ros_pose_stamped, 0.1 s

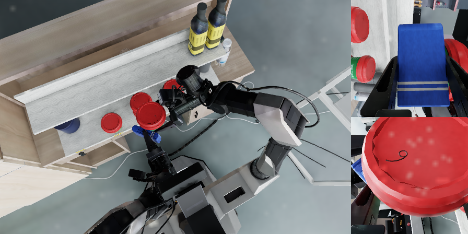R 312 -25 409, 10 92 -38, 97 -17 -16, 75. L 273 22 397, 100 0 -9, 9 7 99, 50. Camera 99 14 1117, 25 -14 -96, -48 -88 0
right_pose: {position: {x: 0.3117, y: -0.0249, z: 0.4089}, orientation: {x: -0.664, y: -0.500, z: -0.379, w: 0.407}}
right_gripper: {position: 0.0754}
left_pose: {position: {x: 0.2729, y: 0.0219, z: 0.3967}, orientation: {x: 0.502, y: 0.541, z: 0.460, w: 0.493}}
left_gripper: {position: 0.0497}

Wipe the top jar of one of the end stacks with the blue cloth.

right_pose: {position: {x: 0.3092, y: -0.0244, z: 0.4098}, orientation: {x: -0.659, y: -0.505, z: -0.376, w: 0.411}}
right_gripper: {position: 0.0577}
left_pose: {position: {x: 0.2640, y: 0.0235, z: 0.3988}, orientation: {x: 0.504, y: 0.539, z: 0.463, w: 0.491}}
left_gripper: {position: 0.0325}
